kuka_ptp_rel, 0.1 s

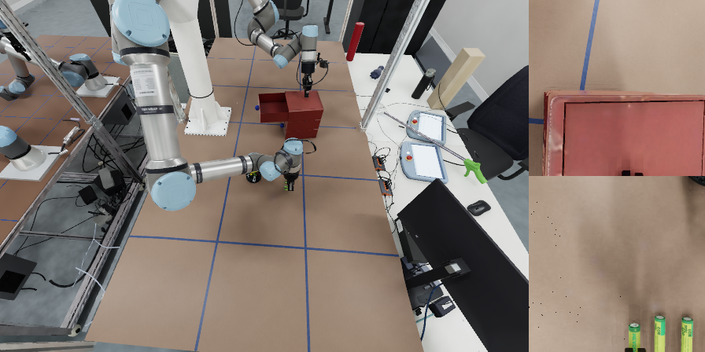R joints 54 -82 89 -65 122 -132, 520 -514 40, 5 0 -100, 1 100 0, 8. L joints -46 -145 -75 -115 -128 -81, 596 -12 232, 6 -42 -90, 14 -89 43, 8. Camera 431 -1133 1009, -4 58 -82, 100 6 0

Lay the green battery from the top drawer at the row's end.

R: PTP_REL {A1 -0.22, A2 0.11, A3 -0.55, A4 0.56, A5 -0.12, A6 0.21}
R: GRIP(0.4)
L: GRIP(7.6)
